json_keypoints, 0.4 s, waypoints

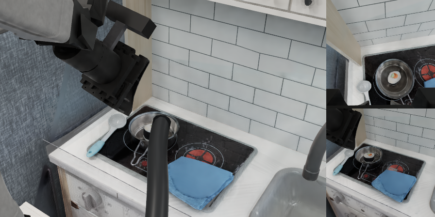R 356 113 92, 68 -2 -73, -13 -99 -9, 37. Camera -105 -299 513, 68 46 -57, 56 -83 0
{"arm": {"points": [273.9, 115.8, 180.1, 359.4, 141.6, 94.9, 352.1, 85.1, 89.7]}}

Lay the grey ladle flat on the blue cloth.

{"arm": {"points": [250.3, 129.3, 160.2, 320.6, 173.1, 68.8, 329.7, 116.7, 66.6]}}
